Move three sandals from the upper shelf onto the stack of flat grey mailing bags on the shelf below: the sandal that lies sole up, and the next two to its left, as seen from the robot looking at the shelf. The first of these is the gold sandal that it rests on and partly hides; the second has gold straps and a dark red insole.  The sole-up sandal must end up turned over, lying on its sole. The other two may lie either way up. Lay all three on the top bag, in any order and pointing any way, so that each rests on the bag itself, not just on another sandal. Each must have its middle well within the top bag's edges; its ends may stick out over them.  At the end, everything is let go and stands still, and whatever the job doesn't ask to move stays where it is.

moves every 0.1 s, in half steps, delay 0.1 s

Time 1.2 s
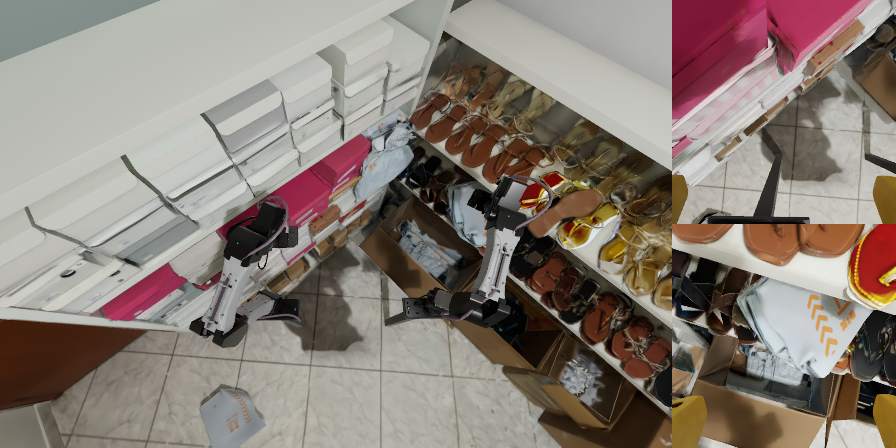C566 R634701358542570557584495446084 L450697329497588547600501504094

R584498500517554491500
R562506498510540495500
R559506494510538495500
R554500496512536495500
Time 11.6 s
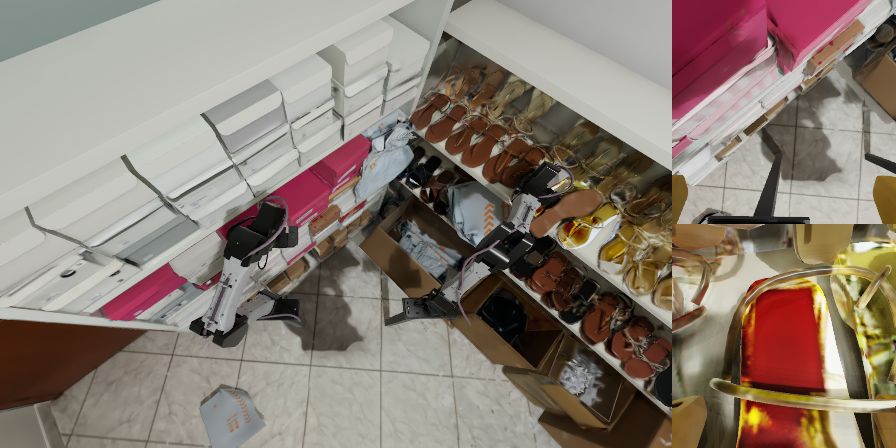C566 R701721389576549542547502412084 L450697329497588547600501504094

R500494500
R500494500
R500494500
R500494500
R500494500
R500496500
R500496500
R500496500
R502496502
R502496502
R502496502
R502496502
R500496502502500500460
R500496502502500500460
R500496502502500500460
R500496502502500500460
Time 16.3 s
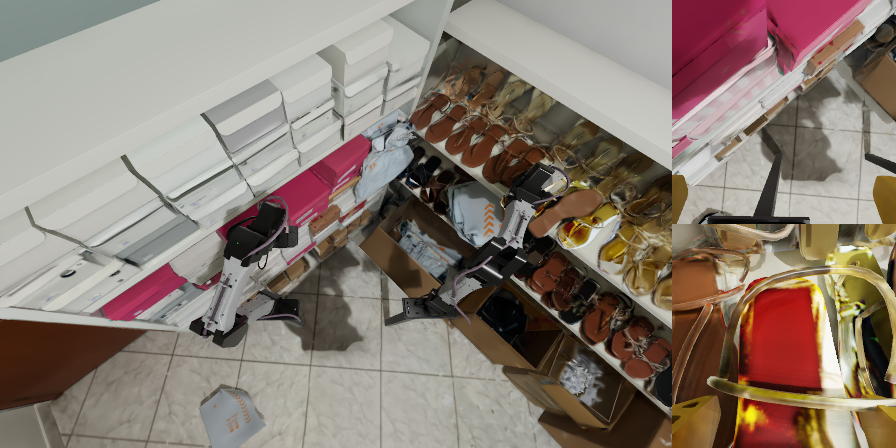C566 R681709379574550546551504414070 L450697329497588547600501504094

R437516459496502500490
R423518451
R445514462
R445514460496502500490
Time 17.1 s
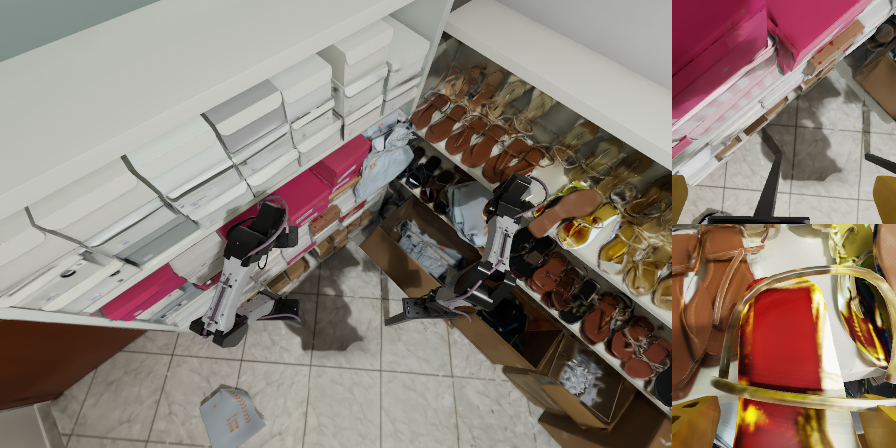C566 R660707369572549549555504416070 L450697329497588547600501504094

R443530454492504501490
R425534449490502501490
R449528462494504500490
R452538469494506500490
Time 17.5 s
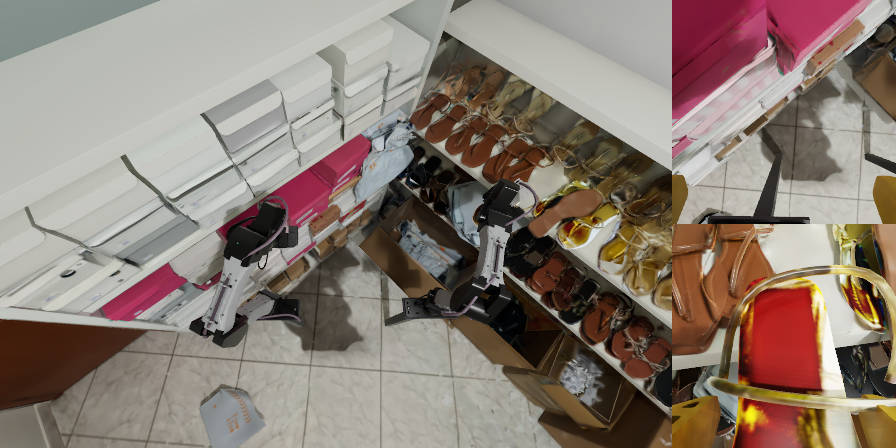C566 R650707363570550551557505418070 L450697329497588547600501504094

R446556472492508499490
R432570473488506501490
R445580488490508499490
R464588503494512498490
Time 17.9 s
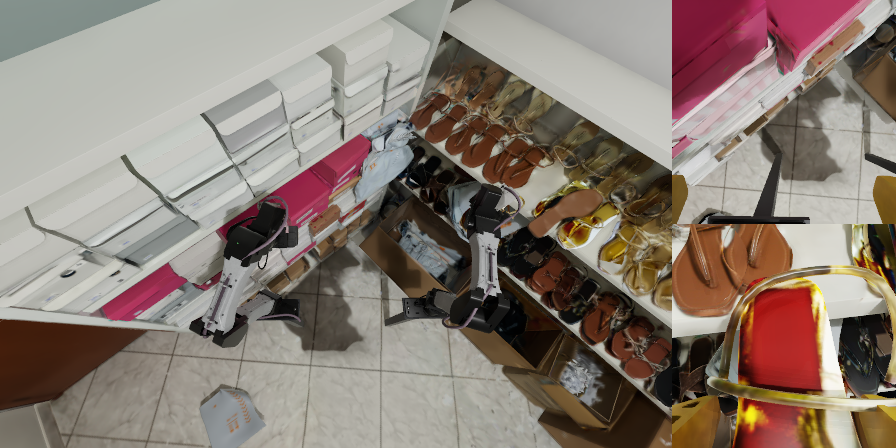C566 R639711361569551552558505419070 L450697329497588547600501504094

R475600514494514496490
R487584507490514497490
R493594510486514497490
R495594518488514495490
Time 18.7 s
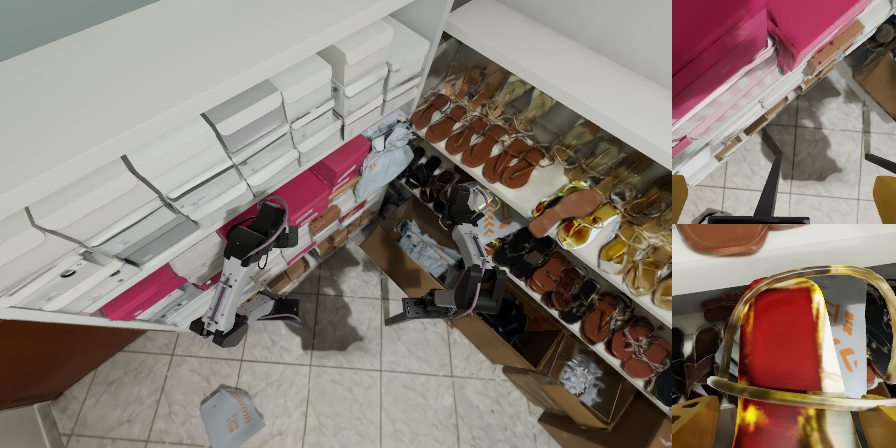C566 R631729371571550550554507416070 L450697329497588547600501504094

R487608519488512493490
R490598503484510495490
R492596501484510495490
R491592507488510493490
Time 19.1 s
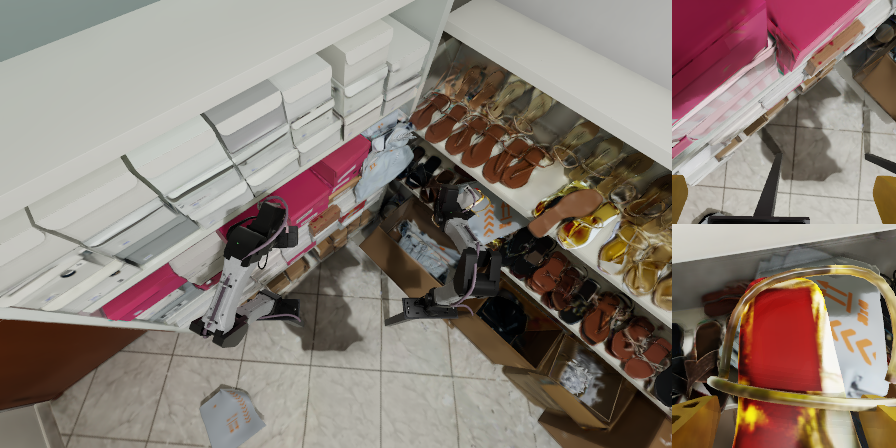C566 R628739378572549549553507415070 L450697329497588547600501504094

R487604517488510493490
R490586503486510493490
R493578508490510493490
R497570520495510492490
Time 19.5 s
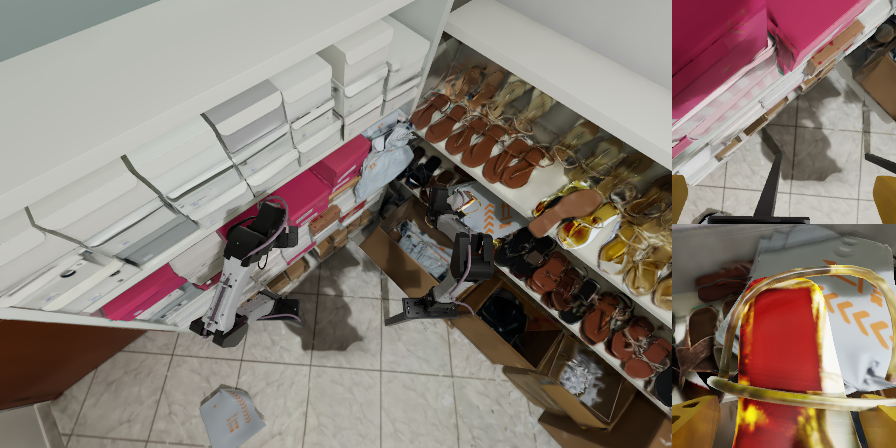C566 R626751382572551546551505414070 L450697329497588547600501504094

R496582532495510492490
R497566518493508491490
R507562519495510492490
R516560529499510490490
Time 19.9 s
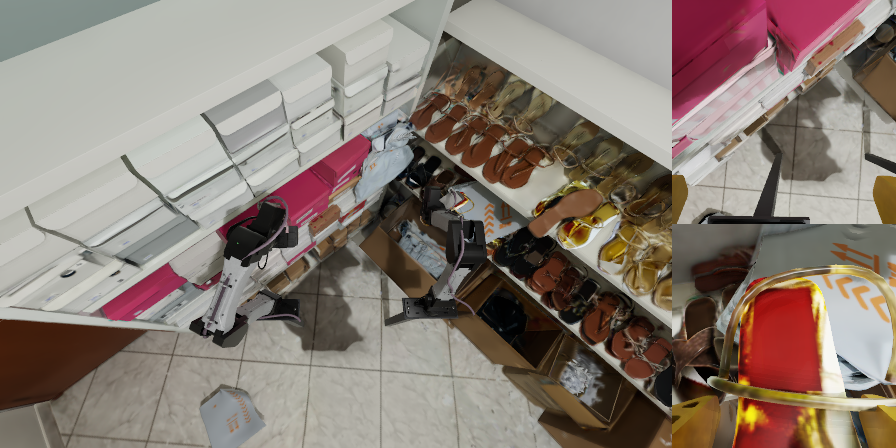C566 R625761387573551545550504413070 L450697329497588547600501504094

R521572540497510490490
R519564515491508491490
R533556514491508491490
R552548524493508491490
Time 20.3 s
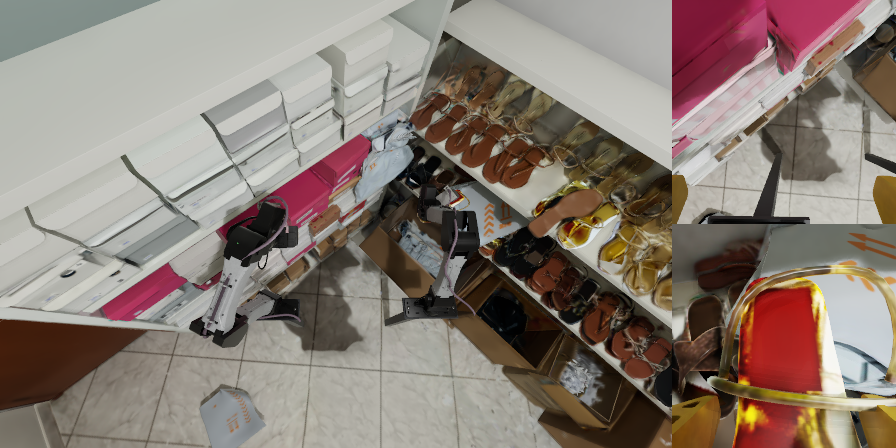C566 R625769395574550545549506413070 L450697329497588547600501504094

R566556537493508491490
R549554515488506493490
R549552511486502493490
R559544518488500493490
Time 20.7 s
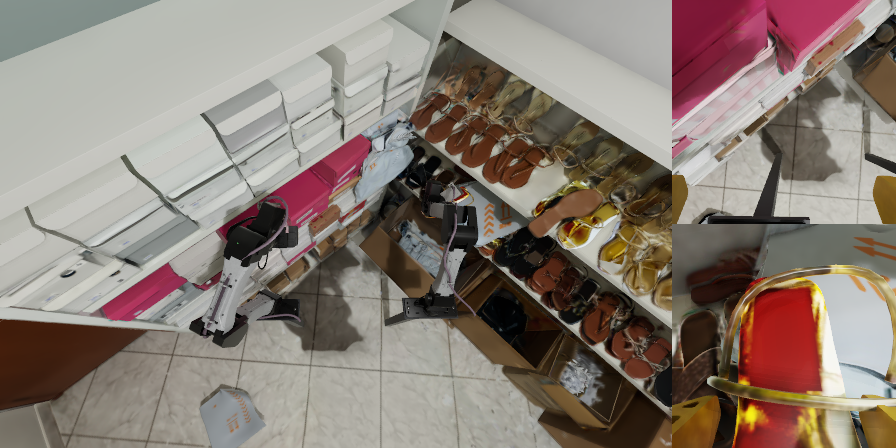C566 R633774402576548543546507411070 L450697329497588547600501504094

R574544529488500495490
R557544512484502495490
R555544512484500495490
R559544516486498495490
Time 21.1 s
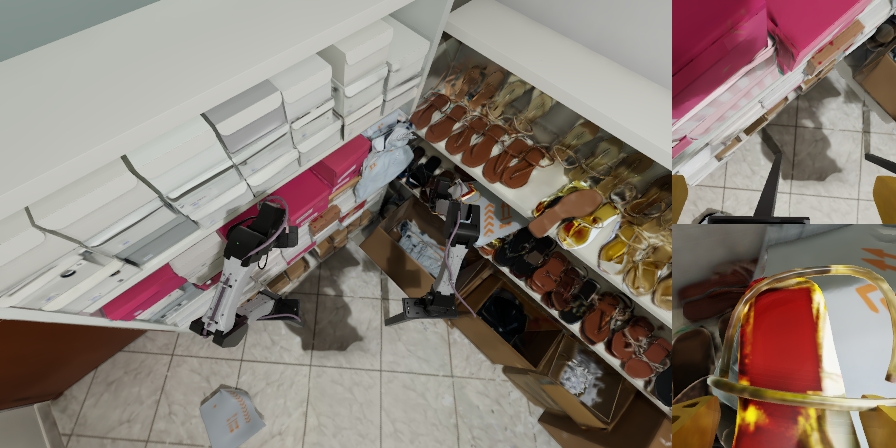C566 R643775408577547543545508411070 L450697329497588547600501504094

R570548525486498497490
R557546510486500497490
R557546510486500497490
R557548516486500497490
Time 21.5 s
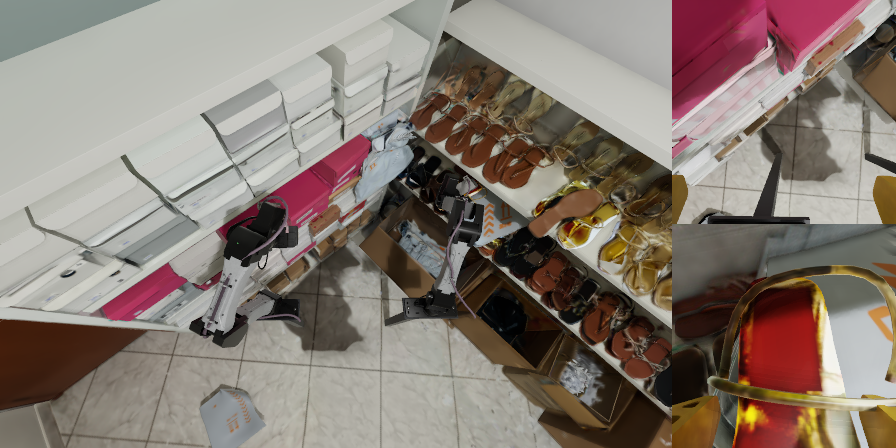C566 R653776414577547543545508411070 L450697329497588547600501504094

R563550520486498499490
R556550508484500499490
R548552503486500499490
R536552505486500499490
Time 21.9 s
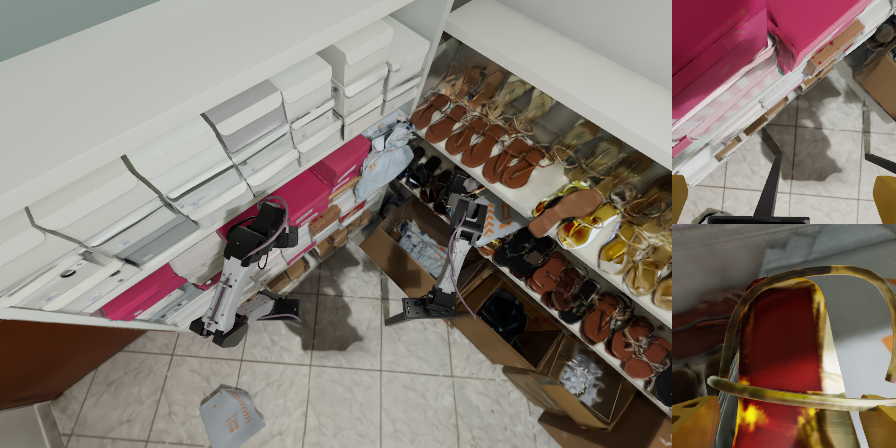C566 R663778419577547543545507411070 L450697329497588547600501504094

R530554504486498499490
R526552498486500499490
R526546494488500499490
R521542491490502499490
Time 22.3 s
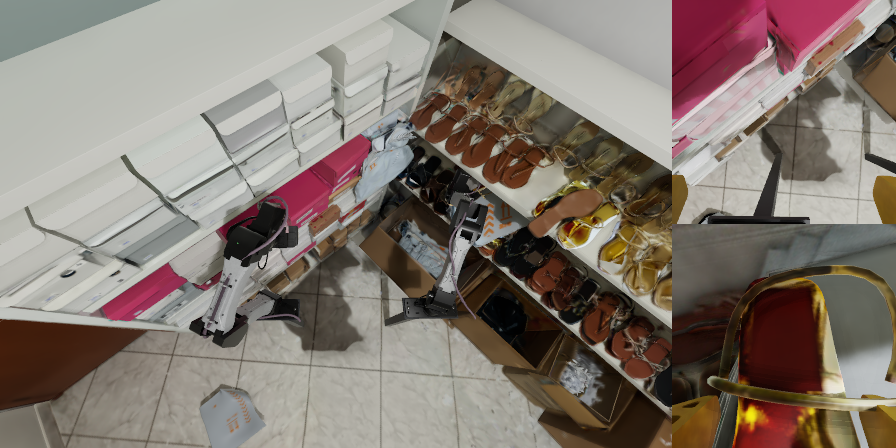C566 R666780422577547543546506411070 L450697329497588547600501504094

R519540491490502497490
R521540491490502497490
R521544489490502497490
R521548489490502499490
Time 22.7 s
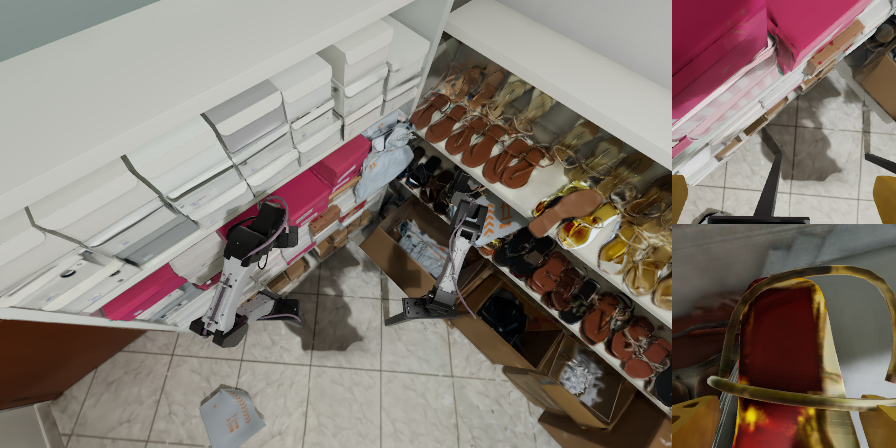C566 R668781423577547543546506412070 L450697329497588547600501504094

R519550487488502499490
R513548487488502499490
R507548484488502499490
R503546482488500499490
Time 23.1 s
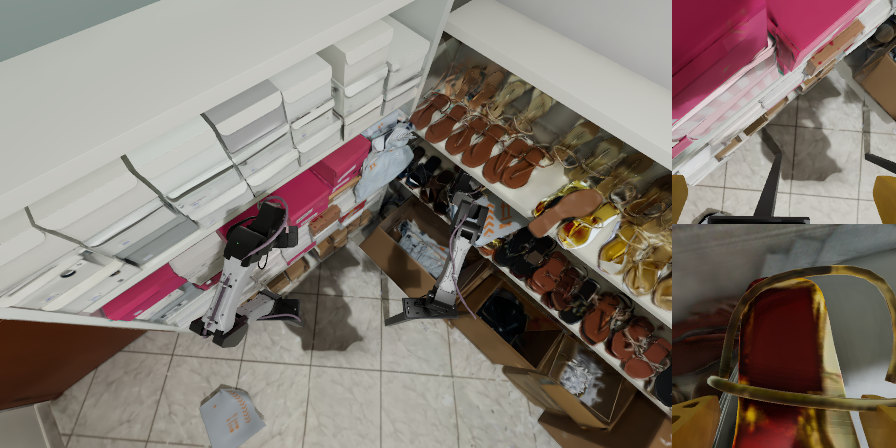C566 R670782424577547543546506411070 L450697329497588547600501504094

R503546482488502499490
R503546482488502499490
R505544482488502499490
R505538482490502499490
R505522486494502500490
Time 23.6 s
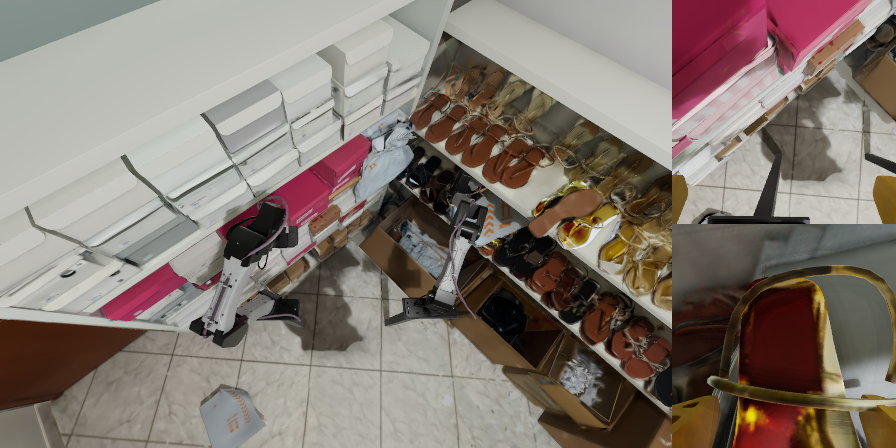C566 R670785423577548542546504412070 L450697329497588547600501504094

R505506490
R502502494
R500502494
R500502496
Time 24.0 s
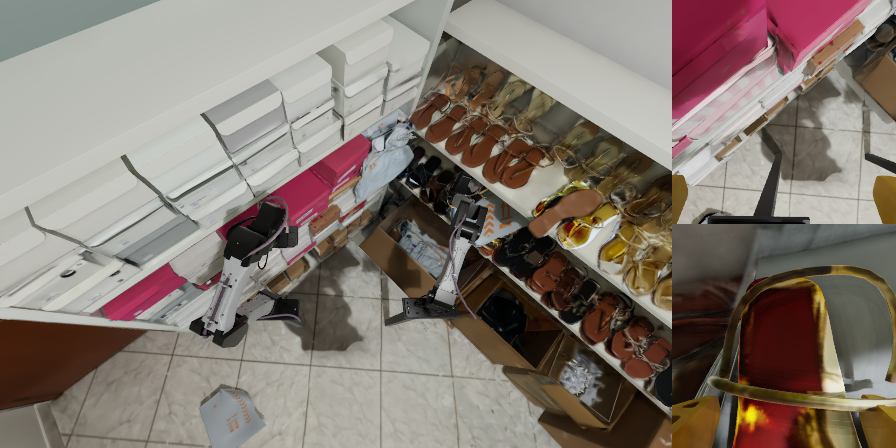C566 R671787422577549541546502411070 L450697329497588547600501504094

R498502496
R498504496
R498504496
R498504496
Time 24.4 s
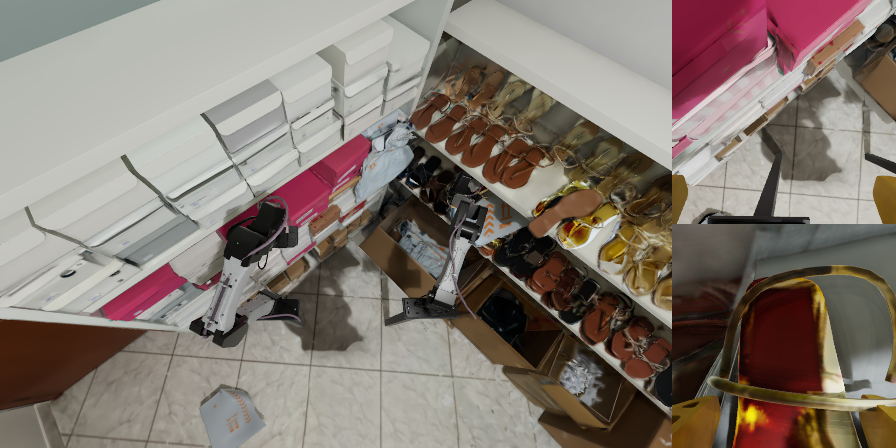C566 R671787422577549541546502411070 L450697329497588547600501504094

R498502498
hold
hold
hold
R500498500500500500523
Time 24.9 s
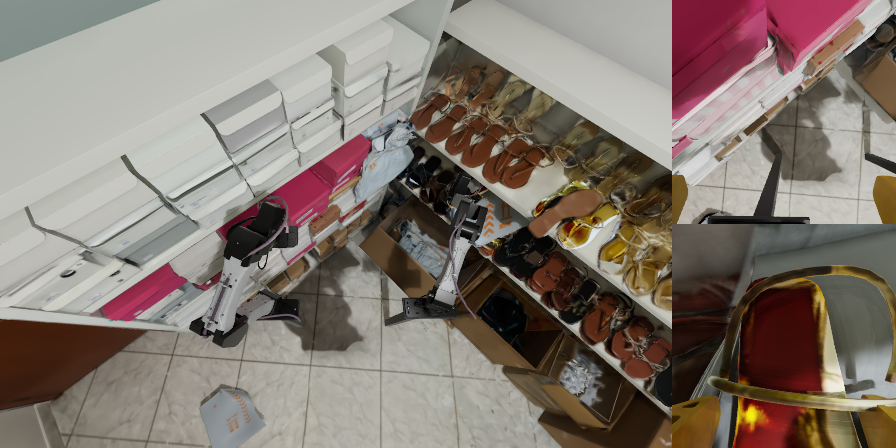C566 R671787422577549541546502411070 L450697329497588547600501504094

R500498500500500500523
R500498500500500500519
hold
hold
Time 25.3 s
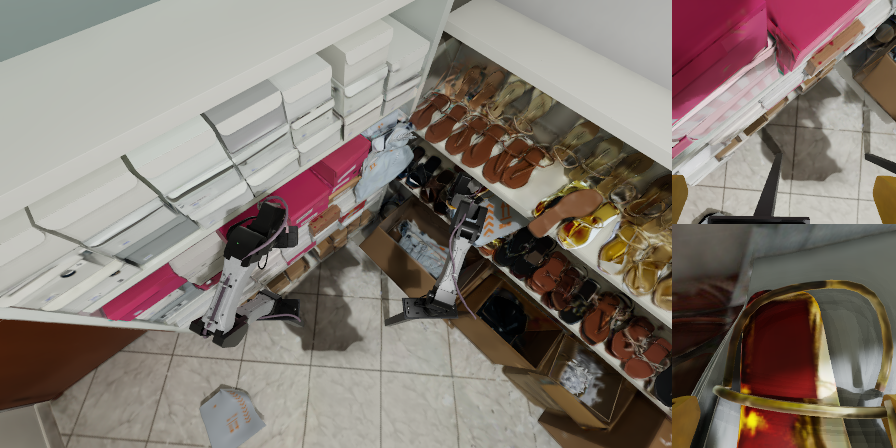C566 R671787422578549540545501411091 L450697329497588547600501504094

hold
R486486495
R475474488
R449464478
R437444478508500499500
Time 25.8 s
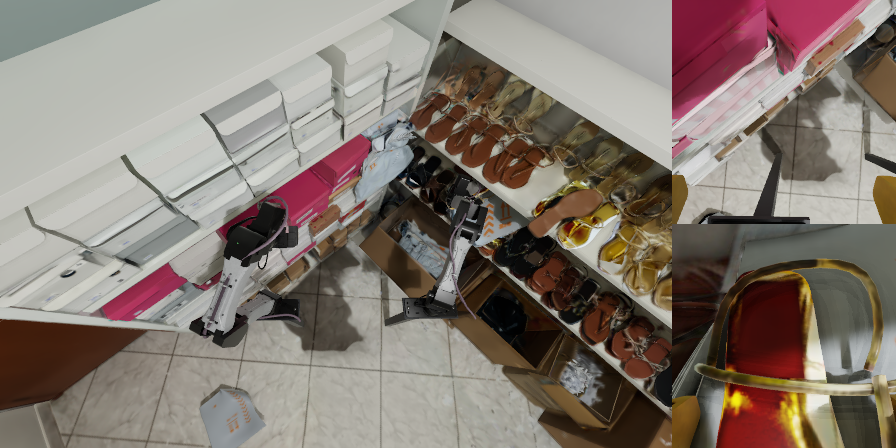C566 R670790418577551538545499411092 L450697329497588547600501504094

R419438478510500497500
R435450487508500497500
R435460483508502499500
R436464473506502498500
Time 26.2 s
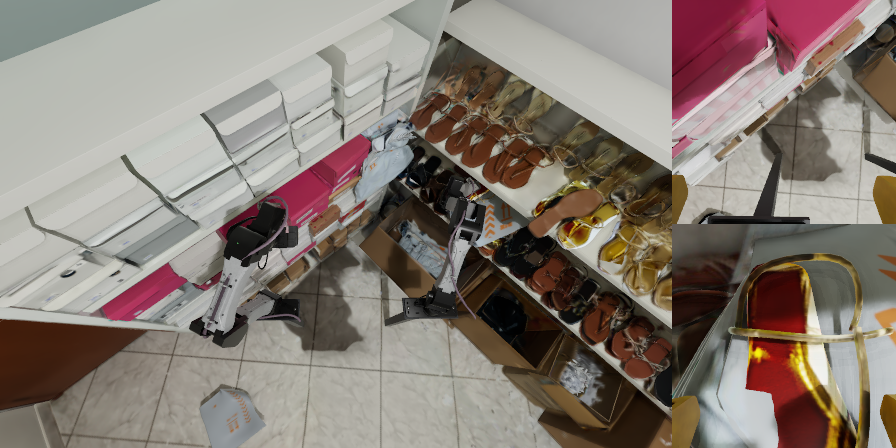C566 R659785413577550539546499411092 L450697329497588547600501504094

R424462467506502500500
R439458482508502499500
R439456484510502499500
R436460473510502499500
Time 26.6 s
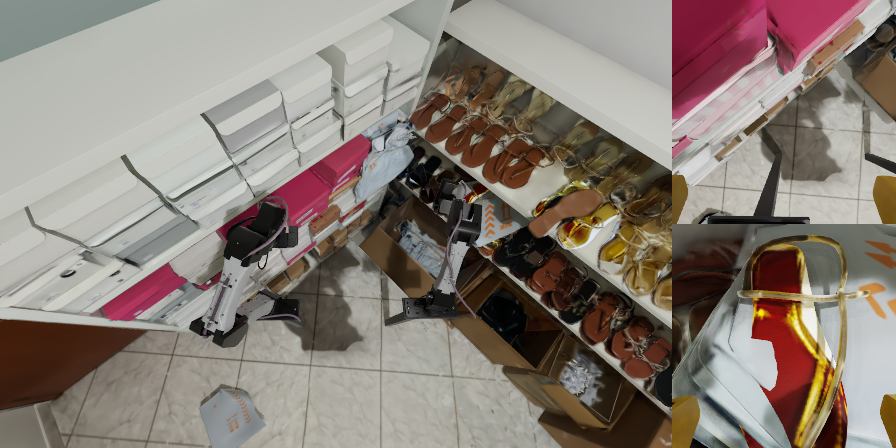C566 R649782408577550539546498411092 L450697329497588547600501504094

R424462465508502499500
R439464478508502499500
R444458474508502499500
R447456458504502496500
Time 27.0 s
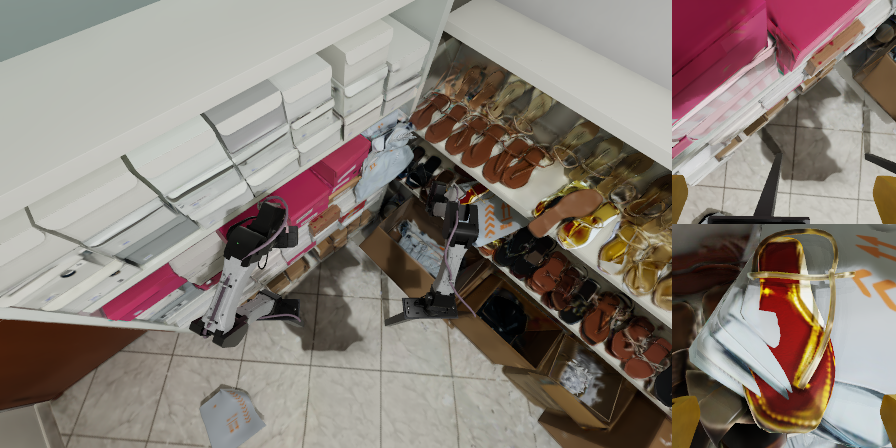C566 R639779403577550540547499412092 L450697329497588547600501504094

R440454446502500496500
R452460465
R465456459500498494478
R472454444497498492478
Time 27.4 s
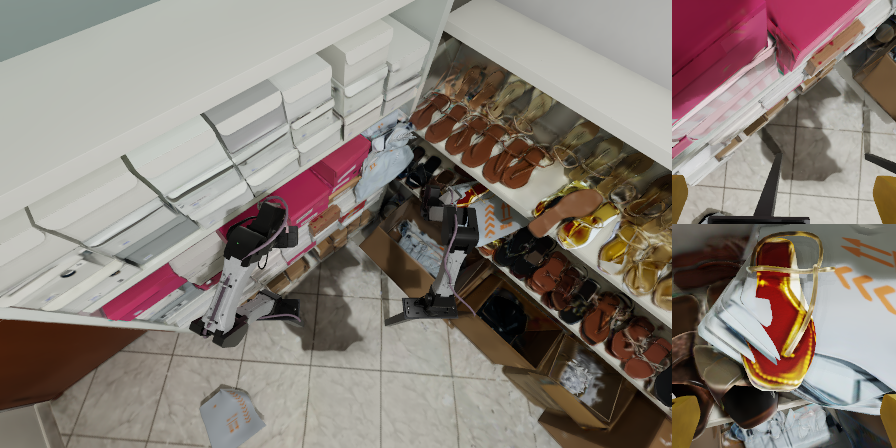C566 R632774395577549541548497412086 L450697329497588547600501504094

R471446432493494489489
R475454454495494492500
R486444439489490487500
R496436414481486483500
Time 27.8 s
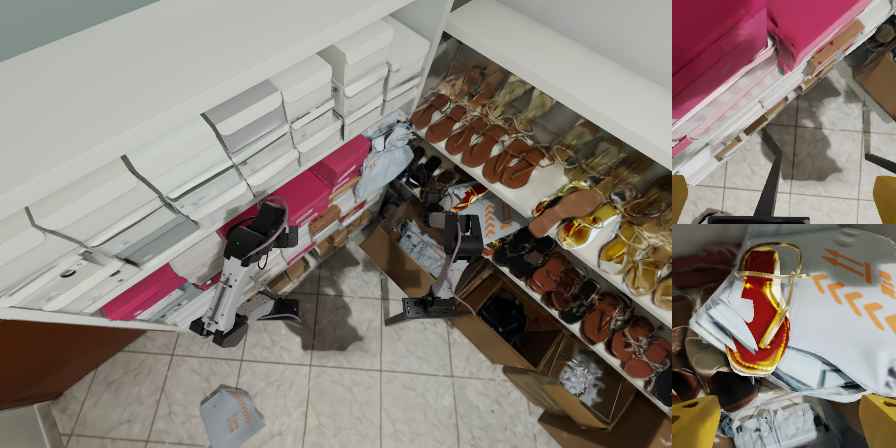C566 R629767385578547541549493413070 L450697329497588547600501504094

R503420394477484478500
R509408396478480476500
R517412397474480474500
R524420393468480472500
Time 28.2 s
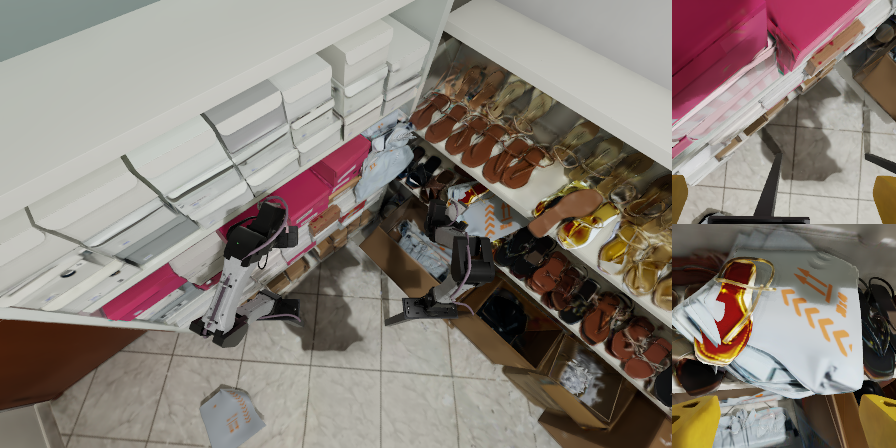C566 R630754368579543544555482418070 L450697329497588547600501504094

R537428400460484467500
R546432411456486465500
R557442432453488461500
R562452446451490460500
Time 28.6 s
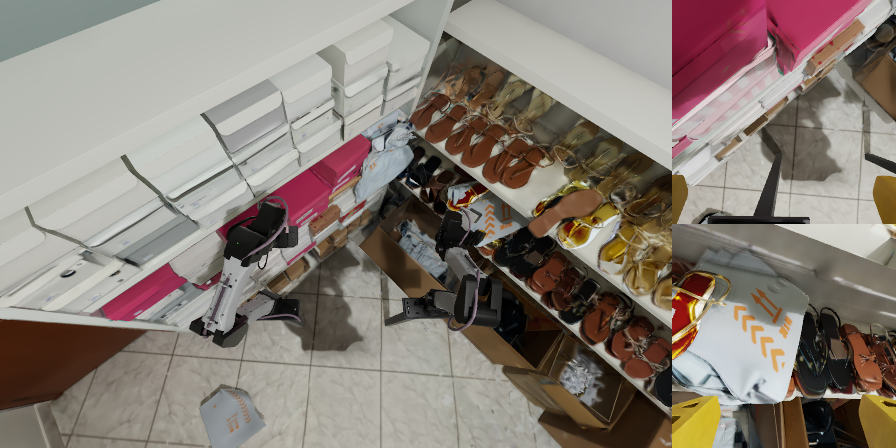C566 R637739351584535542553463424070 L450697329497588547600501504094

R565462466451492458500
R566468477449494460500
R543488489456492473500
R544494495454494473500
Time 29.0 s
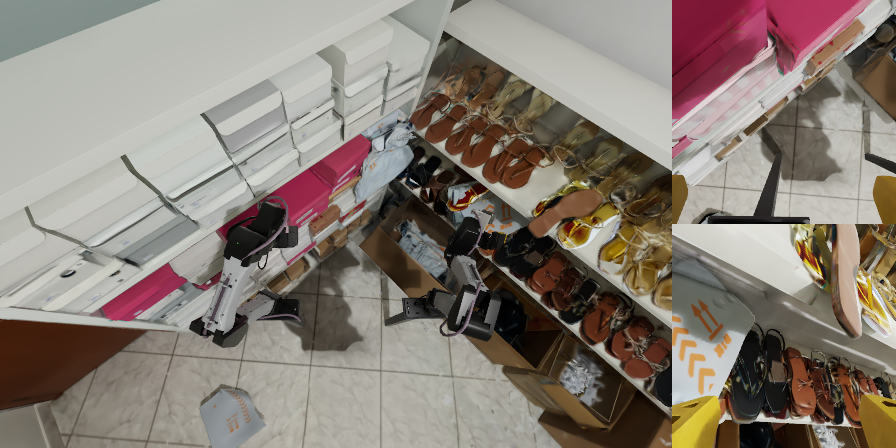C566 R650729344591522535541441430070 L450697329497588547600501504094

R554492500456494469500
R542502501462496477500
R540508503457494479500
R540502505463494479500
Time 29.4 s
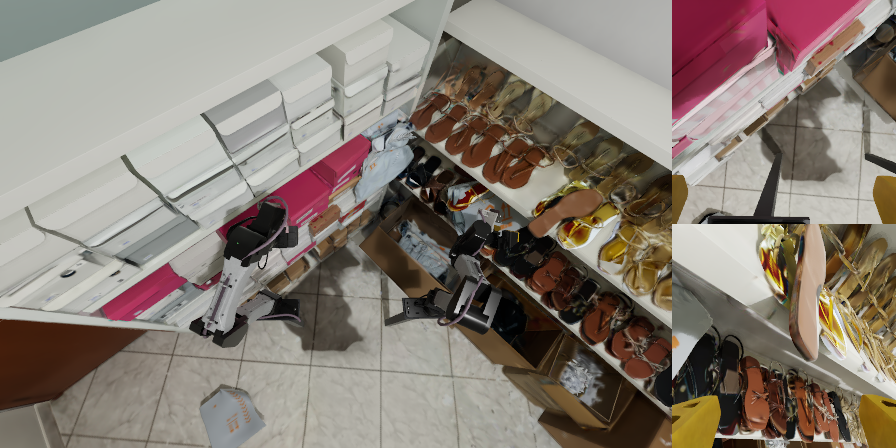C566 R659724341595511530528427438070 L450697329497588547600501504094

R544498505465496480500
R525508510471494488500
R521506514475492488500
R523498514481492489500
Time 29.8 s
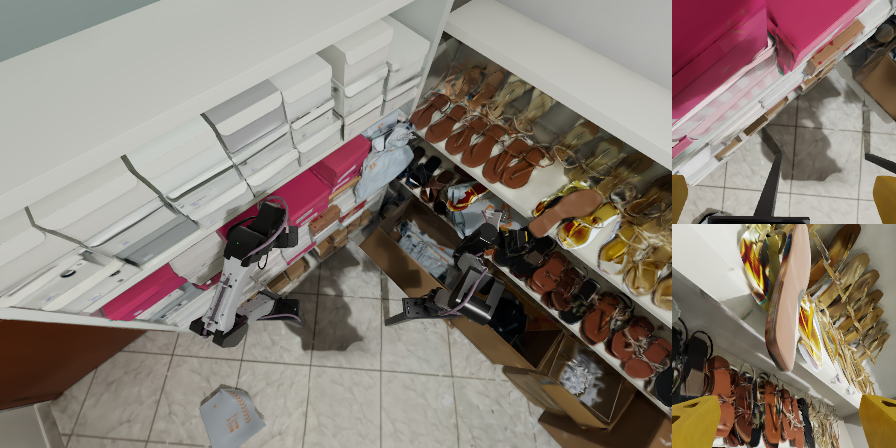C566 R665722340596505527519417447070 L450697329497588547600501504094

R523500512481494489500
R519502515483494491500
R517498517487494491500
R517498515486494493500
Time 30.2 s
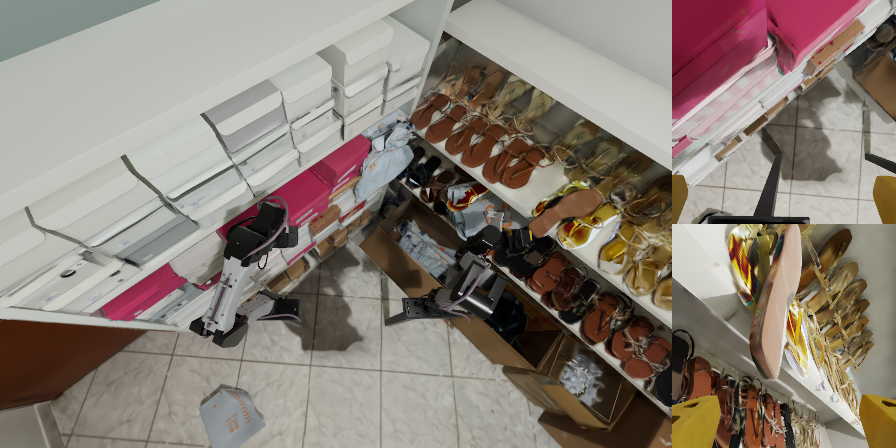C566 R669721339597500526513413453070 L450697329497588547600501504094

R519494515489494491500
R519490517491494491500
R515494519492492493500
R509492521494492496500
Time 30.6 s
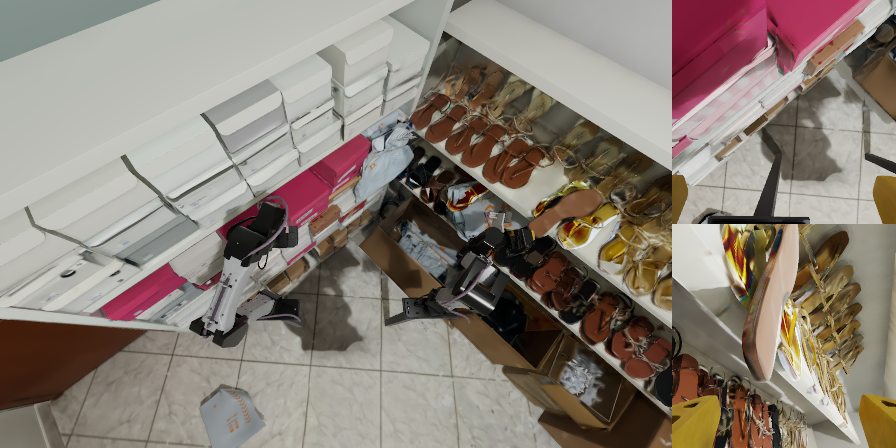C566 R671721338597498525509410457070 L450697329497588547600501504094

R507490521498492498500
R505492520500494498500
R505492520500494498500
R505492518500494498500
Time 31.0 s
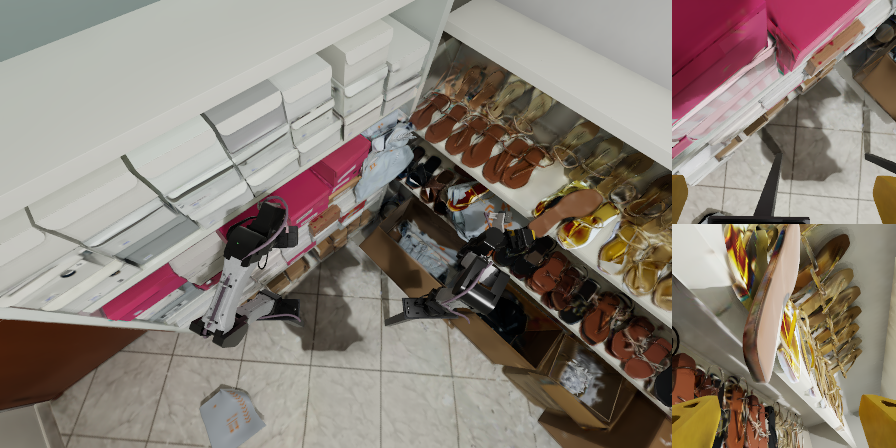C566 R671721339597498526509409459070 L450697329497588547600501504094

R505490516502494498500
R503492512
R502496506
hold
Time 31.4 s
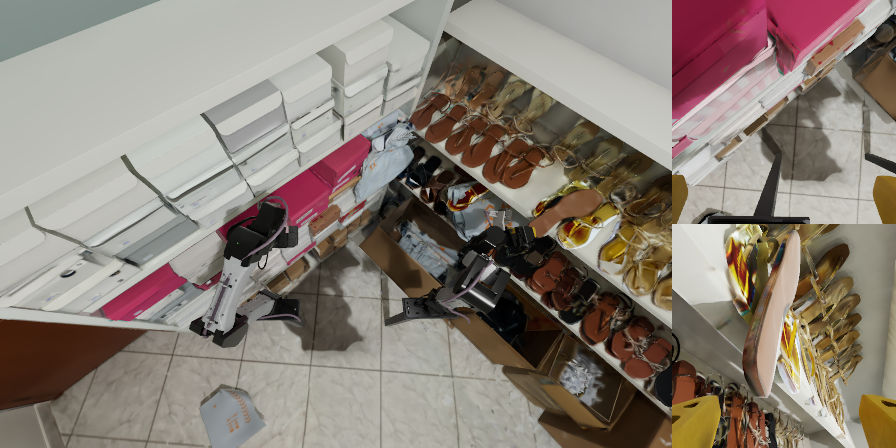C566 R672720341596497528510409459070 L450697329497588547600501504094

hold
hold
R528500506502500494500
R547500511505500488500
R545506513499498490500
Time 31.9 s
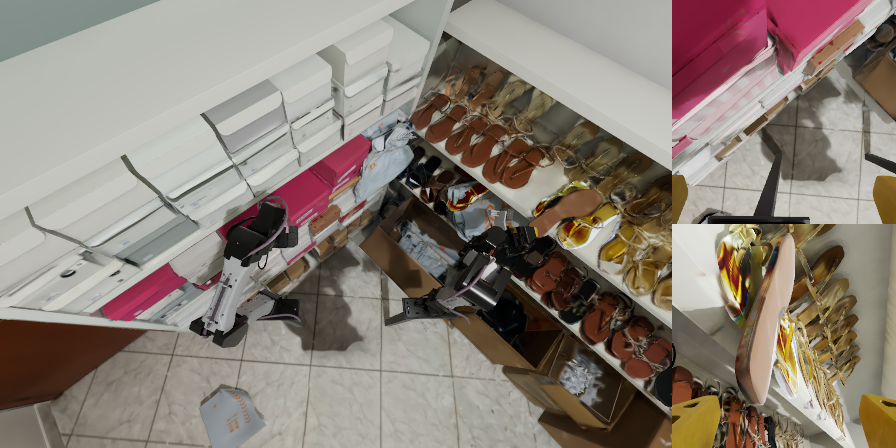C566 R675719341596493528507410456070 L450697329497588547600501504094

R537510515495496492500
R531500516497496492500
R531500516498496494500
R521502512
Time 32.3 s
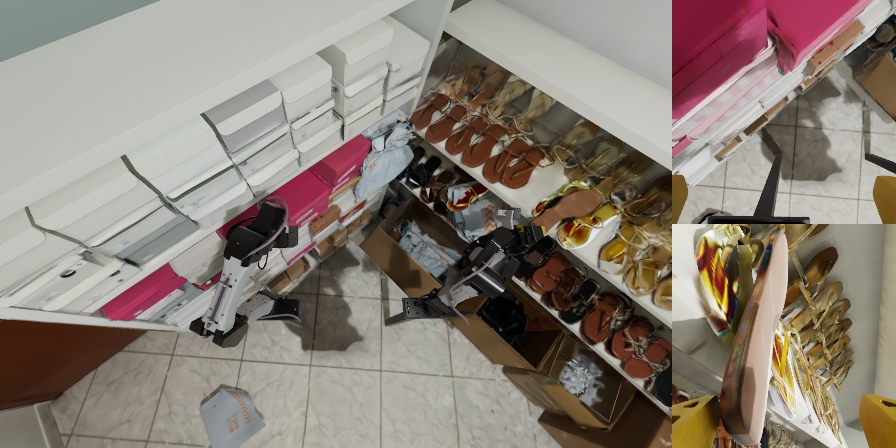C566 R682719343595488528502411455070 L450697329497588547600501504094

R517500509498498496500
R515500509
R517502509
R516502507
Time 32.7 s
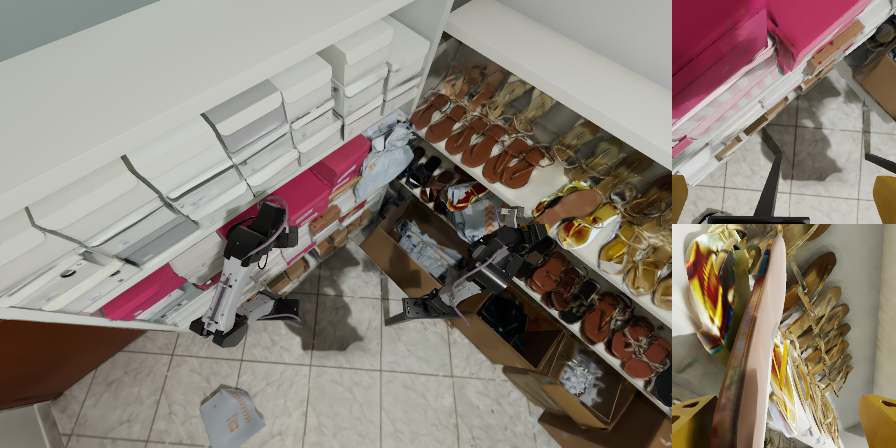C566 R685719344595486528501411455070 L450697329497588547600501504094

R516500505498498498500
R516504507
R510508505
R504504504
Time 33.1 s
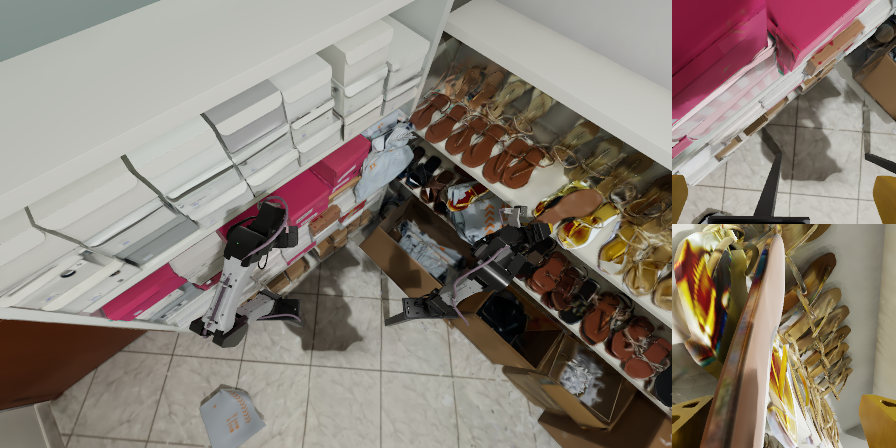C566 R688719345595485529500411455070 L450697329497588547600501504094

R500502502498500500460
R500502502498500500460
R500504500498500500460
R500504500498500500469
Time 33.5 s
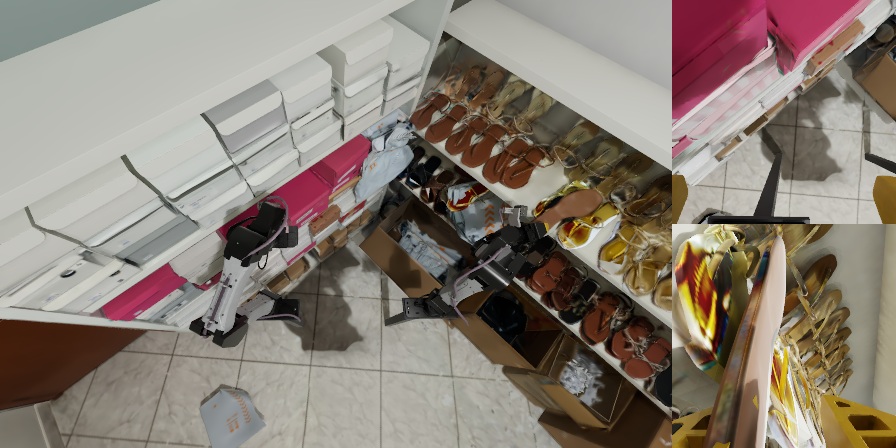C566 R688719346595485529500411455025 L450697329497588547600501504094

R500504500498500500482
R498496498500502498488
R498496498500502498488
R498496498502502498488
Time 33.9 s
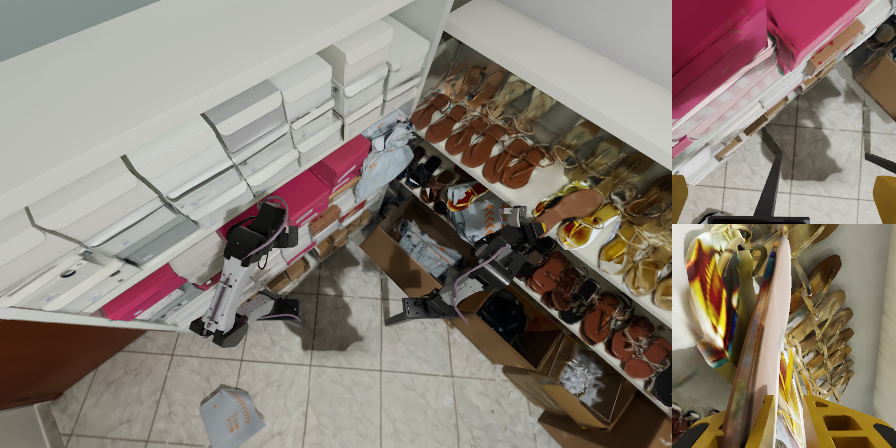C566 R689720346594486530500410456013 L450697329497588547600501504094

R498496498
hold
hold
hold
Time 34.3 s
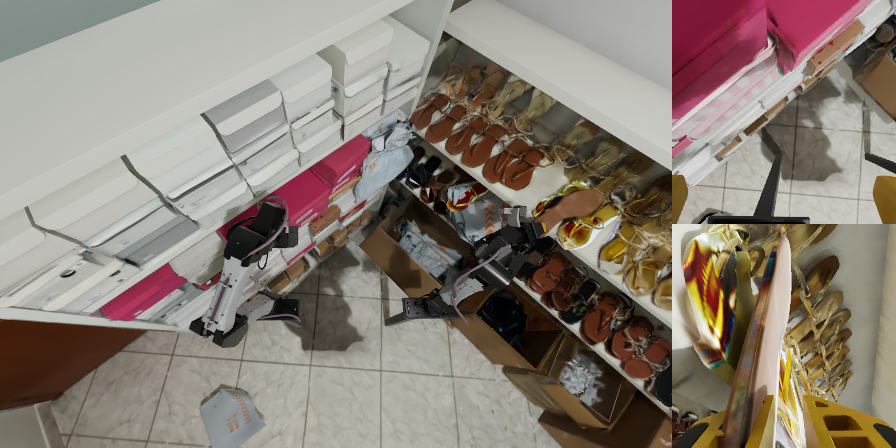C566 R689719346594485529500410456013 L450697329497588547600501504094

hold
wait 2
R488464495512494507490
R479426490523488512490
R455396481533482518490
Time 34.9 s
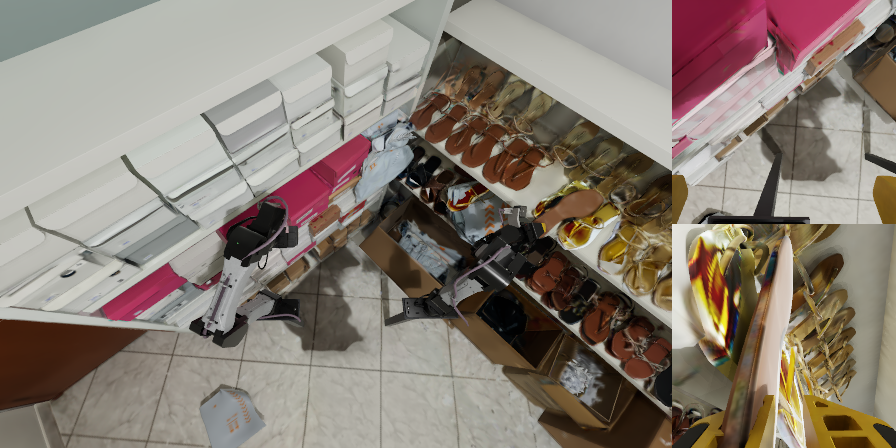C566 R688719345595489530503410457013 L450697329497588547600501504094

R437388478541478521490
R421402476542476527490
R415426480540476531490
R436450494533480522490
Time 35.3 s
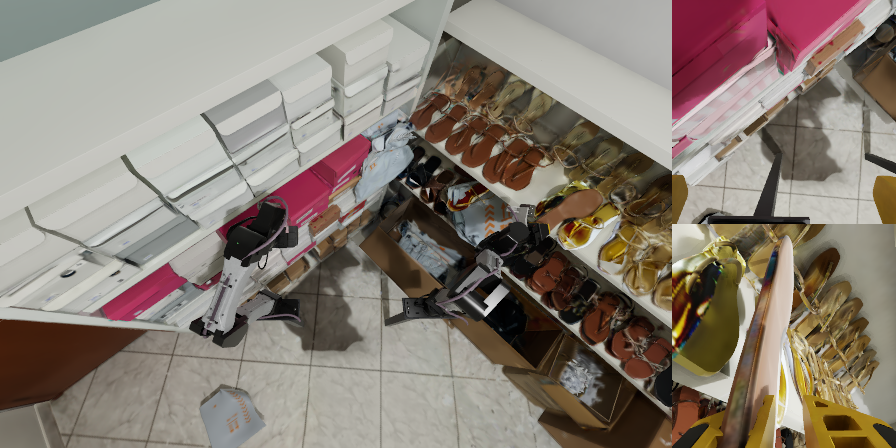C566 R680708340594502535521417448012 L450697329497588547600501504094

R436452496533480522490
R428456493528478530490
R442452496525482522490
R436436500531478522490
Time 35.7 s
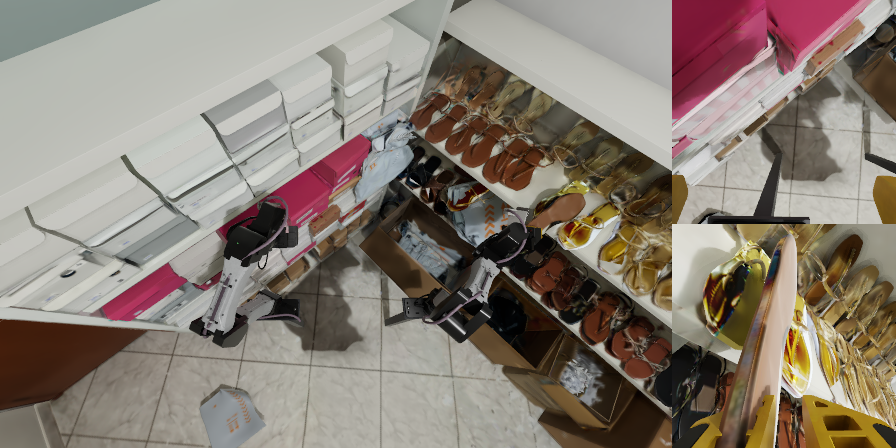C566 R670706336590515541538427444012 L450697329497588547600501504094

R428448499528476530490
R440452498527480522490
R434446499528480524490
R426452495526478532490
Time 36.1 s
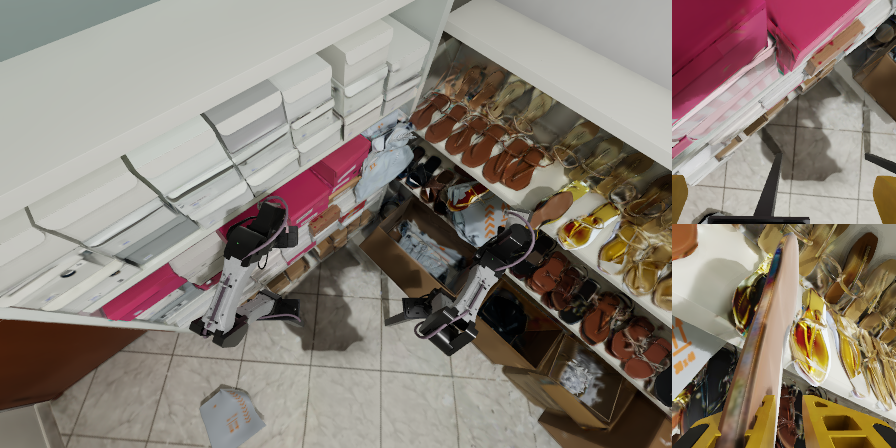C566 R661703334584525549552438442012 L450697329497588547600501504094

R438452496524482524490
R432448497528480524490
R422452495526478532490
R436456494522482526490
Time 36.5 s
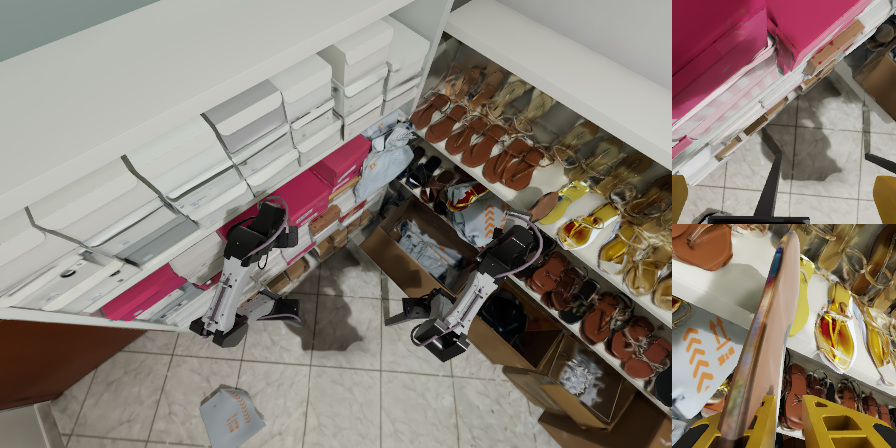C566 R651701332575536556566452442012 L450697329497588547600501504094

R432444495528482526490
R420450490528480532490
R412464490527480542490
R410464496531482544490
